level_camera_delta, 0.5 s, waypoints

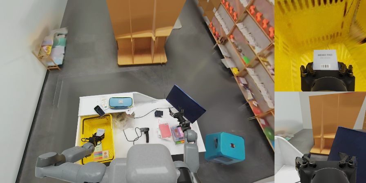R 319 1206 485, -28 29 92, 96 2 28, 89. L -399 1448 295, 8 77 63, 99 0 -12, 75. Camera 1488, -1 88 47, 100 2 0

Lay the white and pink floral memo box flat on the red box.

L524349515491481523459
